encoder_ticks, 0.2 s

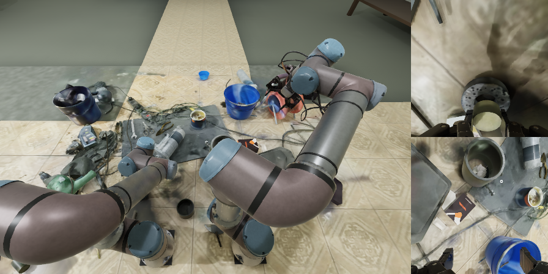R joints 50 -94 87 -89 -67 4, 523 -335 416, 33 22 -92, 60 70 39, 87. L joints 77 -98 141 -108 -78 -155, 249 340 49, -36 30 -88, -64 -77 0, 38. Camera -124 -8 948, 63 -1 -77, -1 -100 0
2617,975,3033,1041,1285,2091,87,2921,938,3647,818,1158,281,38

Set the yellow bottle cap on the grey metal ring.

2617,975,3033,1041,1285,2091,87,2922,955,3657,792,1158,283,0
